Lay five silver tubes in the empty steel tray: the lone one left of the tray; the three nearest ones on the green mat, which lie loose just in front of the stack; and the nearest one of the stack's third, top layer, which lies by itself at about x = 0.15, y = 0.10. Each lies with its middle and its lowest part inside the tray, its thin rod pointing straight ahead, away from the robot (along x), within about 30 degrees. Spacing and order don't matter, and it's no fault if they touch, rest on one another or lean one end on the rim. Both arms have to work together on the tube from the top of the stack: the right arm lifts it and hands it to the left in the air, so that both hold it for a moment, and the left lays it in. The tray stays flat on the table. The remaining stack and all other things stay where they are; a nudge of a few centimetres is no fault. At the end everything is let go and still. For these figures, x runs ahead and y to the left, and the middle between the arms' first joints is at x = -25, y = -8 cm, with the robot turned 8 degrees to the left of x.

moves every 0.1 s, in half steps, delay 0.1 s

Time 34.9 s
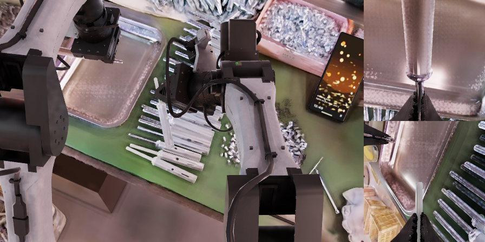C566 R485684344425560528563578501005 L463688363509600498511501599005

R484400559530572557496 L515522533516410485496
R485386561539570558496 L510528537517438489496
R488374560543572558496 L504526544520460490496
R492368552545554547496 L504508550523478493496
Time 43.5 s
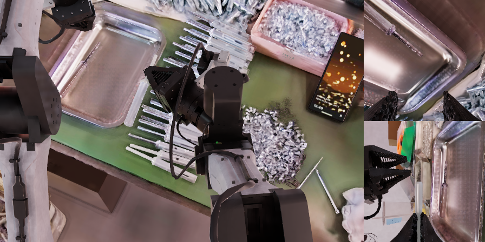C566 R482675352432525569524596490005 L452675381513598515476488596050

L547428431516610498500
L555458424509612496500
L556470421509612495500
L567464422519612493500
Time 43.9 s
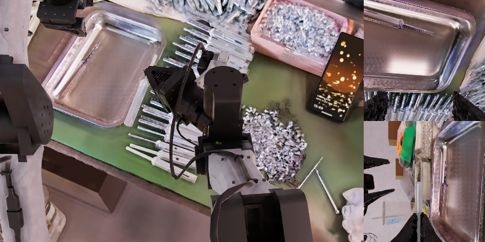C566 R482675352432525569524596490005 L455669373519597511522485596059

L572458424529612493500
L573448421543612490500
L574442425555610486500
L573446426560608484500
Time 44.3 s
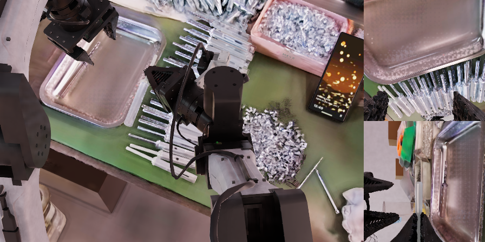C566 R482675352432525569524596490005 L464669355525597501571481568059

L572450430562608483500
L569458438565606484500
L567462445565606484500
L564468448565604486500
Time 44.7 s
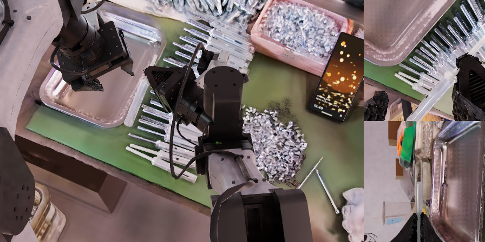C566 R482675352432525569524596490005 L471667341530595504591470528059

L563470451565602486500
L550498468550572485500
L541524489537542486500
L523536511528520489500
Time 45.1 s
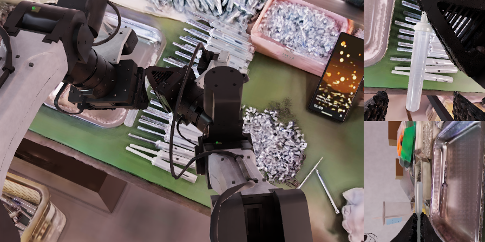C566 R482675352432525569524596490005 L477671331536593507592466482059

L516534520525512493500
L512504527527510492500
L509488529525508493500
L507480519519508495500
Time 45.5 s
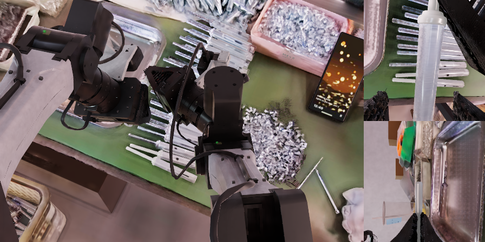C566 R482675352432525569524596490005 L477677331536593508592466479059

L504482505513506495500
L505484502513506495500
L505482502513506495500
L505484502511506496500
L508482504512506493500
L508482504512506493500
L508482504512506493500
L508482504512506493500
L508482504512506493500
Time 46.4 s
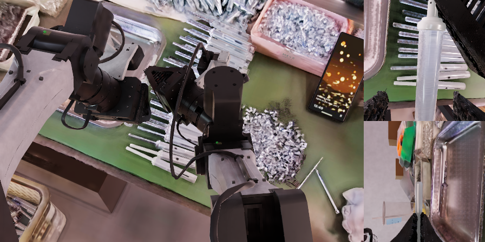C566 R482675352432525569524596490005 L477678331536593509592467477059

L508480504512504493500
L508480505512504493500
L508480505512504493500
L509480507512504493500
L509480507512504493500
L509480507512504493500
L509480507512504493500
L509480507512504493500
